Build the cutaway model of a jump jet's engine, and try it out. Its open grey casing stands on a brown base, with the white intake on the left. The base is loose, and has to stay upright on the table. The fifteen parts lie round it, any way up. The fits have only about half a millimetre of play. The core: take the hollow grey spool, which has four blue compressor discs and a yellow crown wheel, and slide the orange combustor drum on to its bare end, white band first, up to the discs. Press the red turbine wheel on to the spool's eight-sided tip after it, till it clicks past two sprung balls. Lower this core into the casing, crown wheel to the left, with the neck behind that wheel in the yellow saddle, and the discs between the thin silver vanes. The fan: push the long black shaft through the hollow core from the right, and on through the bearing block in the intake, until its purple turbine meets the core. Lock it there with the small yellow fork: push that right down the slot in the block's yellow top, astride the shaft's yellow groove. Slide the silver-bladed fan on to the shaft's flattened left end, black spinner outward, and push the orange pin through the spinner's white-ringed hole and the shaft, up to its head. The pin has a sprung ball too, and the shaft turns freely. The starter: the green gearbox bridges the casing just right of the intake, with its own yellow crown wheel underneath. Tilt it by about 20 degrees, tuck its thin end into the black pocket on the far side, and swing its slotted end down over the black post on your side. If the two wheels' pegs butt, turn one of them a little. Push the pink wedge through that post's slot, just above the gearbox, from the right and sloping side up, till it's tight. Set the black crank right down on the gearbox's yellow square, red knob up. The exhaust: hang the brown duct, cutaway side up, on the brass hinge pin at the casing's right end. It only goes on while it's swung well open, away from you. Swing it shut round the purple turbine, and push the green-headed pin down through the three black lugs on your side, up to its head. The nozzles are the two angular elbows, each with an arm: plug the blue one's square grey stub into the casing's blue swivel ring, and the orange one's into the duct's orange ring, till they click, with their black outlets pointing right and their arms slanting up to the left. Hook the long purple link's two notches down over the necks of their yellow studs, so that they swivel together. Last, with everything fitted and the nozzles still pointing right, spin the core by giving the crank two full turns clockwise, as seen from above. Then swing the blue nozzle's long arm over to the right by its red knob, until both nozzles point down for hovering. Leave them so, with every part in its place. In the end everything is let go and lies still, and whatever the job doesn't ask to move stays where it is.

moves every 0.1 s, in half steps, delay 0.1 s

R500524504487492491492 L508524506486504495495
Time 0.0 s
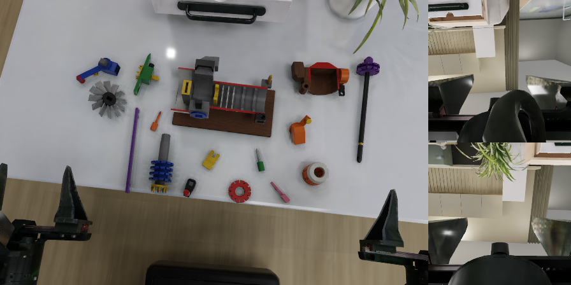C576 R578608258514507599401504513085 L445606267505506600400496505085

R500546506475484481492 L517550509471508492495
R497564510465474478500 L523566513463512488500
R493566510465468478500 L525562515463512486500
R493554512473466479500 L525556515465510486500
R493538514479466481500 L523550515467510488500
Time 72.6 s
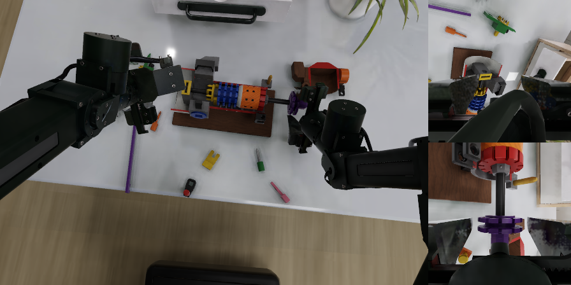C576 R551672318474563573506425566072 L471645317515584553481450585069

R500502500500500500460
R500502500500500500460
R500500500500500502460
R500500500500500502460
R500500500500500500460
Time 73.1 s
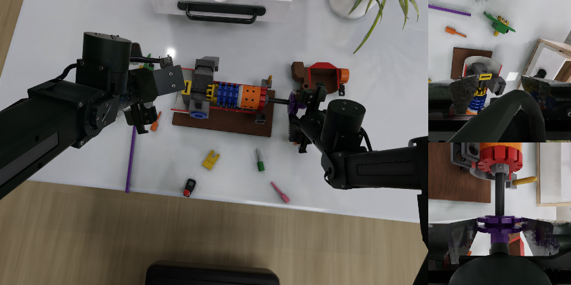C576 R551672318474563573506425566056 L471645317515584553481450585069

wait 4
R496500500490500501490
R492500500482498501490
R486502499472500504490
R500500500500500500490
R500500500500500500490
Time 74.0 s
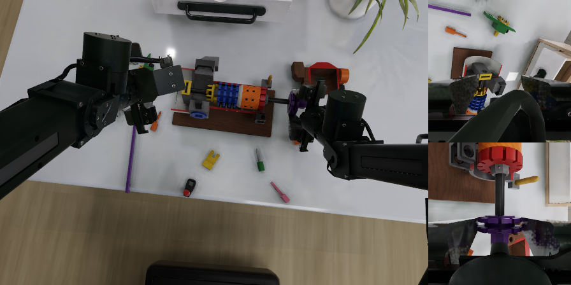C576 R550672318474569567506432573056 L471645317515584553481450585069

R498496504
hold
hold
hold
hold
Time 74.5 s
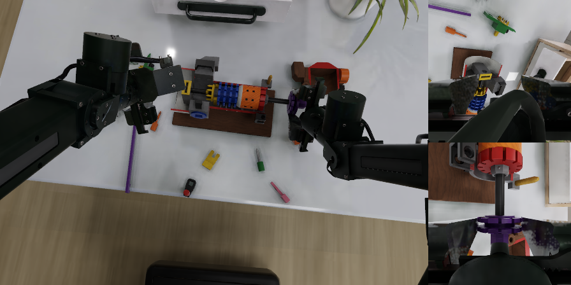C576 R550672318473569567506432573056 L471645317515584553481450585069

R494498502492500500490
R488500503484500501490
R484500501478500503490
R478500501476500503490
R500500500500500500490
R500500500500500500490
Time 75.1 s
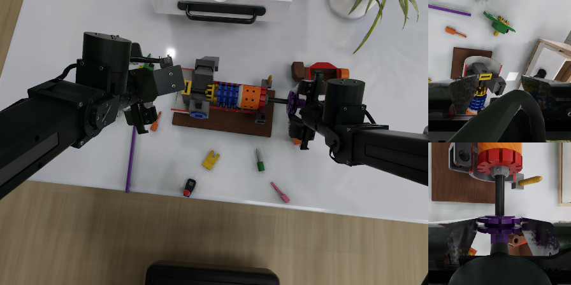C576 R550672318473577558508442581056 L471645317515584553481450585069

hold
hold
hold
hold
R504500500496500500490
R506500500494500500490
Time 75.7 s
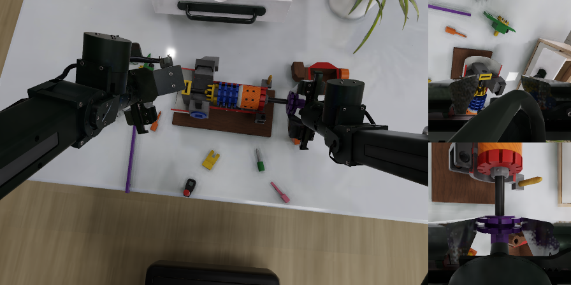C576 R550672318473577557508442581056 L471645317515584553481450585069

R506500500482500501490
R506500498470500504490
R506502496464500504490
R506502496464502502490
R506502496464502502490
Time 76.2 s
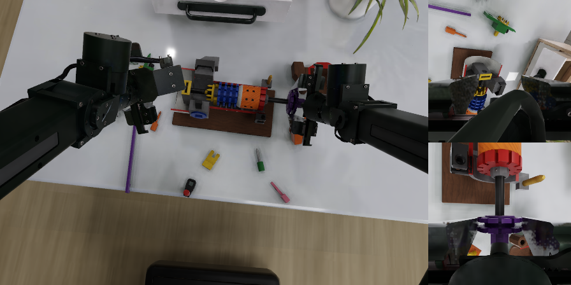C576 R550672318470587539509462592056 L471645317515584553481450585069

R506502496462502502490
R506502494466500502490
R506502496470500500490
R506502496476500499490
R506502496482500499490
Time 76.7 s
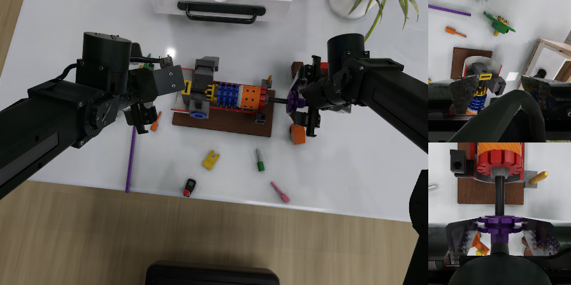C576 R550672317467593515509487599056 L471645317515584553481450585069

R506502496490500499490
R506502498
R506502498
R506502498
R506502498
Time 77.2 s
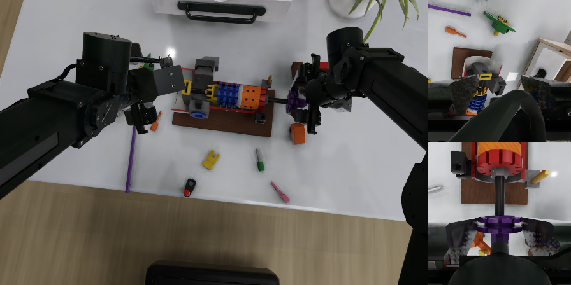C576 R550672317466593512510491599056 L471645317515584553481450585069

R506502498
R506502498
R506502498
R504502498
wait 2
R504502500
R506502500500502496490
R502502500
R498502500
R492502500
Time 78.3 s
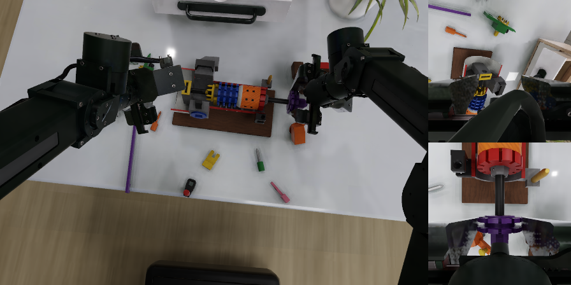C576 R550673317467594512510491599056 L471645317515584553481450585069

R486502501
R482500503
R478500503
R472500504
R470500504
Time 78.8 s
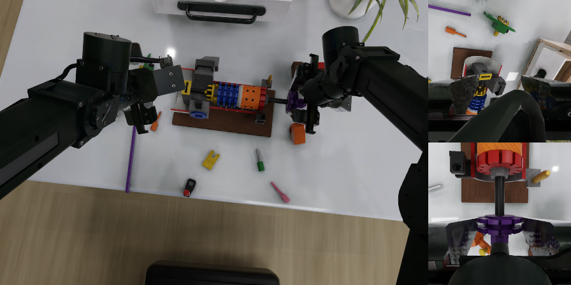C576 R549673317470595511510491599056 L471645317515584553481450585069

R470500504502500506490
R468500504502500506490
R468500504500500506490
R466500504500500506490
R466500504500500508490
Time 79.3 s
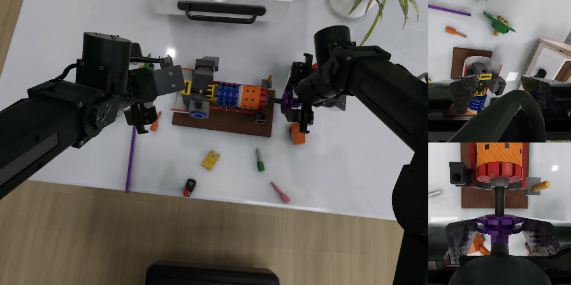C576 R546673317471595511510491599056 L471645317515584553481450585069

R468500504500500508490
R466500504502500508490
R464500506502500508490
R462500506502500508490
R462500504501500510490
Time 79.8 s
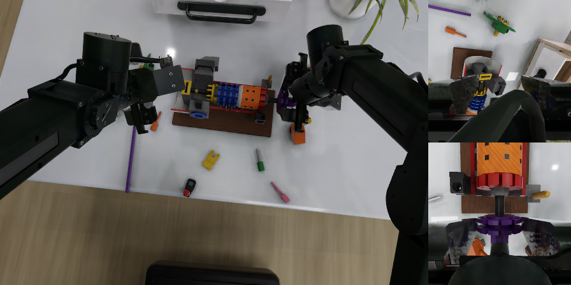C576 R543673318472595512510491599056 L471645317515584553481450585069

R500500500500500500490
R500500500
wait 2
R492502500
R488500501
R482500503
R476500503
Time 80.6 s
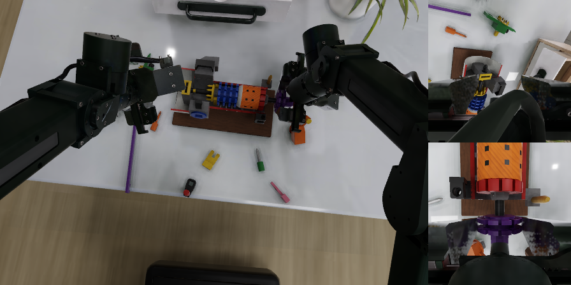C576 R543673318473596511510491599056 L471645317515584553481450585069

R474500503
R474500503
R472500504
R474502503
R474504505500500506490
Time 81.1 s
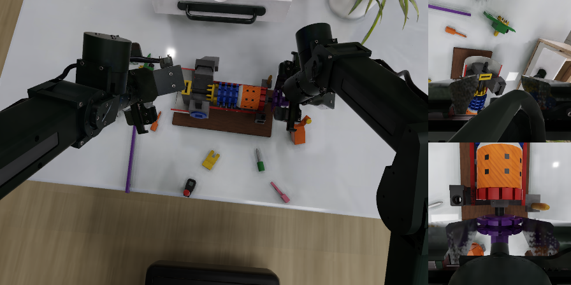C576 R540673318474596511510491599056 L471645317515584553481450585069

R474504505500498508490
R472506508502498508490
R470506508502498508490
R470506510505498510490
R500500500500500500490
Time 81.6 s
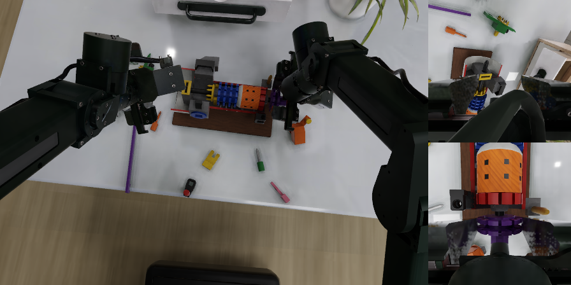C576 R539673318474596510510492599056 L471645317515584553481450585069

R500500500
hold
hold
R502502500
R508502500
R508500500
R508498500502500500490
R506498498
R504498498
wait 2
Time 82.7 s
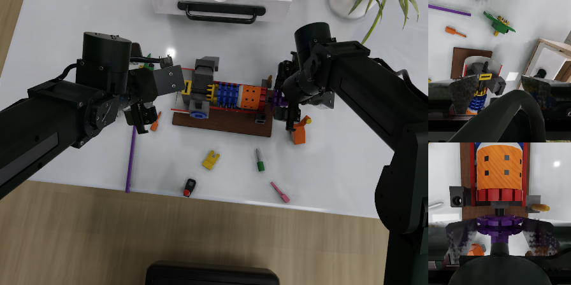C576 R540673318475596511510492599056 L471645317515584553481450585069

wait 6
R500498500
R500496500
R498496500
R494496500
R488498503
R484496503
R480498503
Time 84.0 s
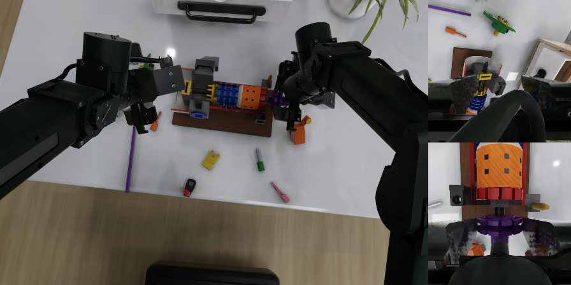C576 R541672318476596511510491599056 L471645317515584553481450585069

R478500503
R476500503502498506490
R478500503502498506490
R478502505502498506490
R476502507502498506490
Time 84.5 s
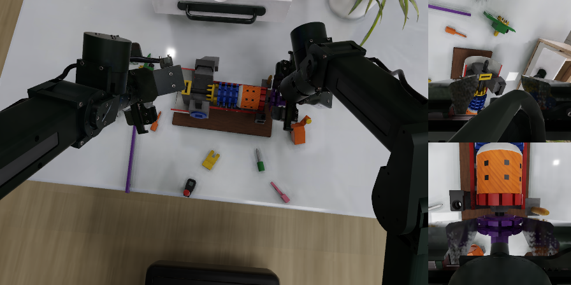C576 R539673318476596511510491599056 L471645317515584553481450585069

R476502507502498508490
R476502507502498508490
R476502507502498508490
R476502507502498508490
R478502507502498508490
R500500500500500500490
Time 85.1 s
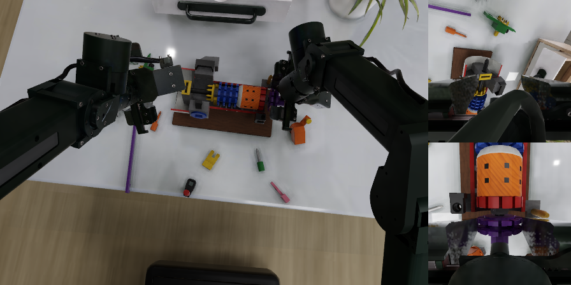C576 R538673318476596511510491599056 L471645317515584553481450585069

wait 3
R498502500500500500515 L517524473497488488480
R498502500500500500515 L531546448493476476480
R504480498500500500513 L550568423488466463489
R504458494 L557574415490458457500
R513434489506498502500 L563576410489454453500
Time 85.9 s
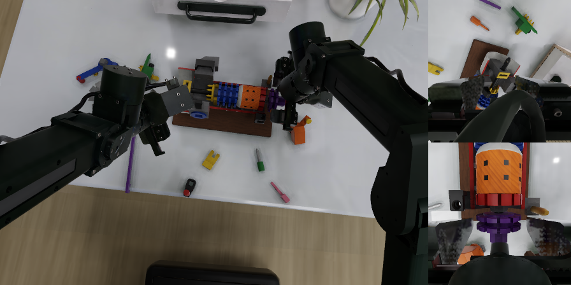C576 R540670318478597511510491599070 L479657302521584550458462582050

R519422487514496497500 L563576412489452451500
R523432487524492491500 L562574417489452451500
R526444493533490488500 L560574417489450451500
R530450492539488486500 L556572429492454454500
R532446496545486484500 L553570443494458458500
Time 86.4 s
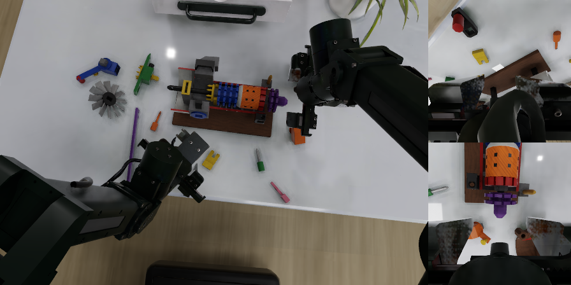C576 R547656313485595527504473596070 L494678279534581548424493565050

R532442500545486484500 L537554482499472474500
R528442502545486484500 L523540515501484488500
R522454505535488488500 L507518524504492496500
R514462507530490490500 L496508506
R506476508518494495500 L492502500
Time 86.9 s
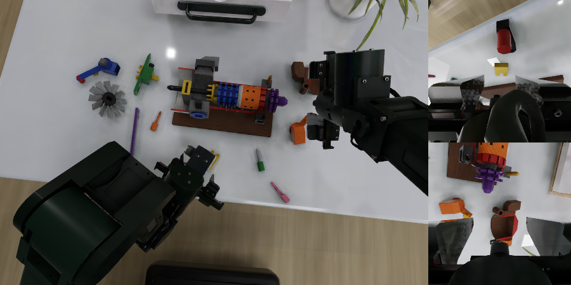C576 R554646311493585552491447585070 L500686278537577551417503556050

R498486508508496500500 L494500500
R494490506 L494502500
R494492504 L494502498
R494492504 L494500500
R494492504 L496500500
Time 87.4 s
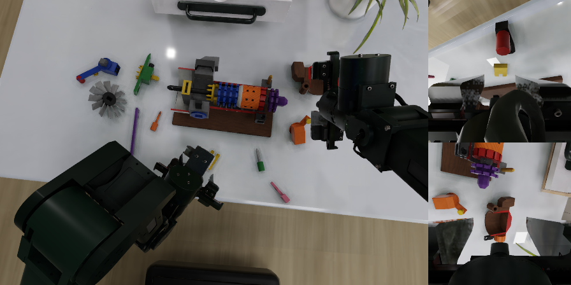C576 R554645311494584554489446583070 L499687278537577552417502555050

R494494504
R496494504
R496496504
R498496504
R498498502
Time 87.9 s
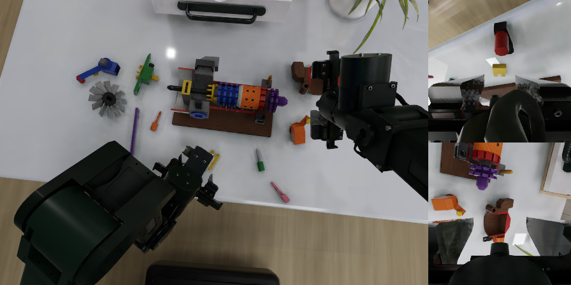C576 R554644311493583555489445583070 L499686278536577552417502555050

hold
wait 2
L502504504
L504510506
L504512508
L504514508
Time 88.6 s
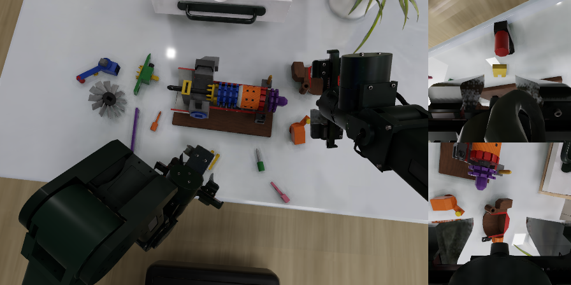C576 R554644312492583555489445583070 L499688279536577552417502555050

L504512508
L504512506
L504512508
L506512508
L506512508
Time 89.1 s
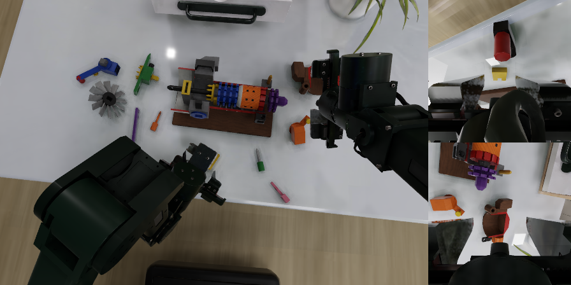C576 R554644312492583555489445583070 L501691281536577552416502555050

L504514506
L502510504
L502510504
L504512506
L502512504
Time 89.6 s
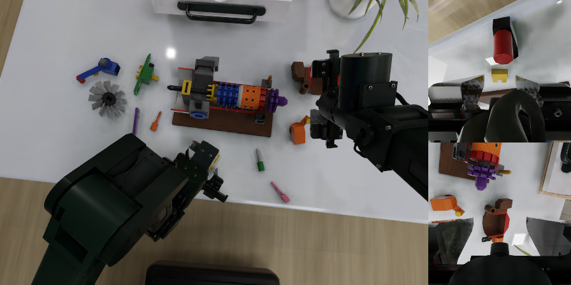C576 R554644312492583555489445583070 L502693283536577553416502555050

L500508500
L500504498
L500504496
L498504496
L498504496
L500502496
hold
L500502500500500500460
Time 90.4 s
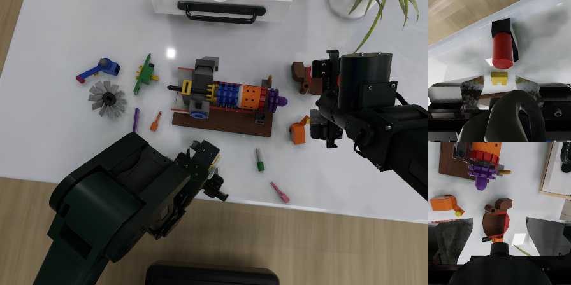C576 R554644312492583555489445583070 L502694283536577552416502555050

L500500500500500500460
L500500500500500500465
L500500500500500500476
L500500502500500500476
L500500500500500500476
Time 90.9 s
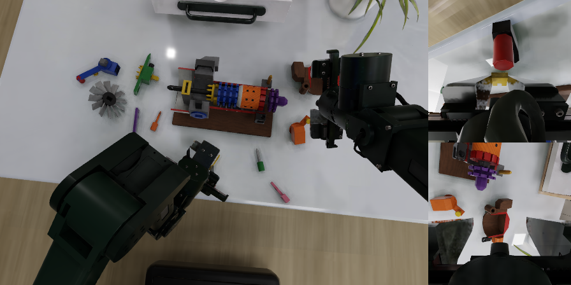C576 R554644312492583555489445583070 L502694283536577552417502555025

L500484500
L500470500
L502458504
L502454504
L500464500
L500474500
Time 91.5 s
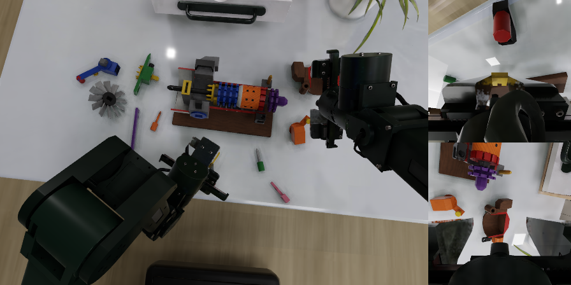C576 R554644312492583555489445583070 L502685283536577552417502555025

L502488500
L502494500
hold
L502496502
L502496502
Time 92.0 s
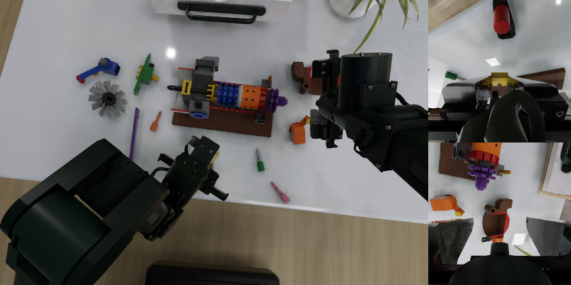C576 R554644312492583555489445583070 L502684282536578552417502555025

L502496502
L502498502
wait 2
L495482490488488493490
L491466478477476487490
L487454477463464482490
L481456477451458481490
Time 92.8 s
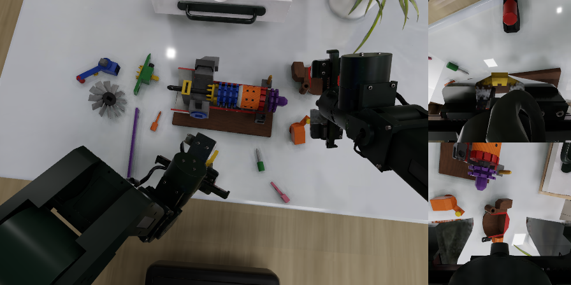C576 R554644312492583555489445583070 L501677280535580548411514543025

L477458485447454479490
L477462489445452479490
L478464493445454479490
L480464497445454479490
L480464505445454479490
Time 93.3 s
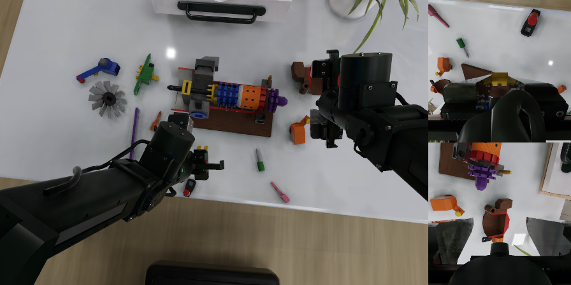C576 R554644312492583555489445583070 L497666281537589527408539498025

L482464509445454479490
L483466517447454477490
L485466521447454477490
L483470525445454479490
L486472529443454479490
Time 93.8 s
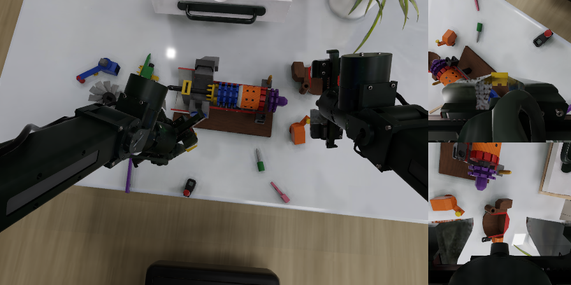C576 R554644312492583555489445583070 L493657289548587507426545449025

L486474537443454477490
L486476539445454477490
L487476547445454477490
L489478555445454477490
L491482561447456477490
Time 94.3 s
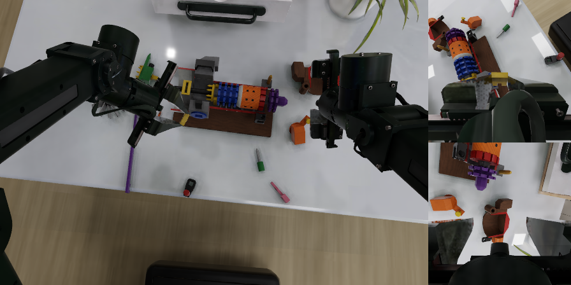C576 R554644312492583555489445583070 L490651304563577495460528413025

L493488562449460479490
L495496560455466482490
L497504558461472484490
L499518548471480490490
L500528540480488493490
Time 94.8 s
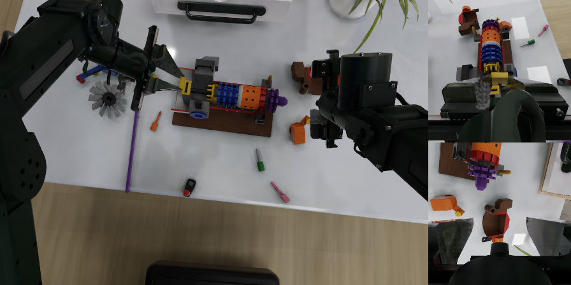C576 R554644312492583555489445583070 L488650321574566494486506401025

L501532526486494497490
L501532512490498499490
L500520500492500498490
L498510496494500498490
L498504494
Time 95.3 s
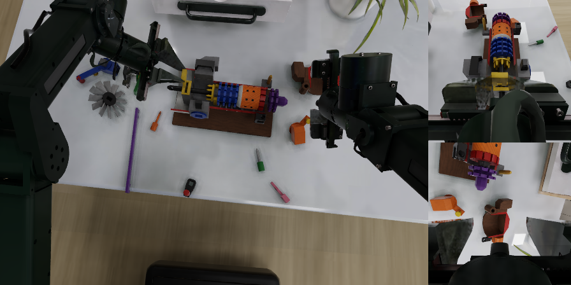C576 R554644312492583555489445583070 L489656326575566493488502401025

L500504494
L500504494
L500504494
L498504494
L498502496
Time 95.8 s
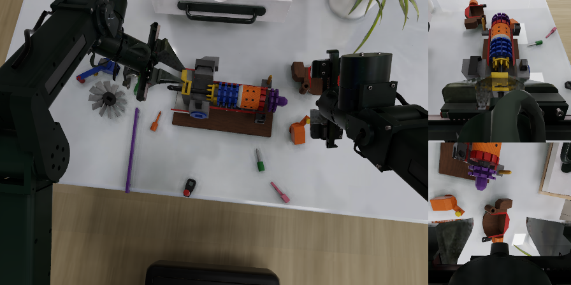C576 R554644312492583555489445583070 L489656325575565492488501401025

hold
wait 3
L504502500498500498490
L504504500498498496490
L504502500
hold
